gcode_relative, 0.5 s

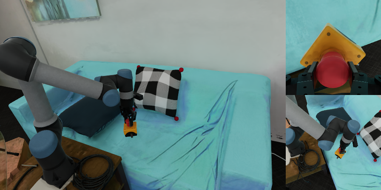R 363 -209 228, -21 1 -98, -36 -93 7, 39. Camera -280 -764 905, 71 47 -52, 47 -87 -15

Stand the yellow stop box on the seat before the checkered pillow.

G91 G1 X88.4 Y25.9 Z-111.7 A2.0 B-3.3 C10.6 S0.0
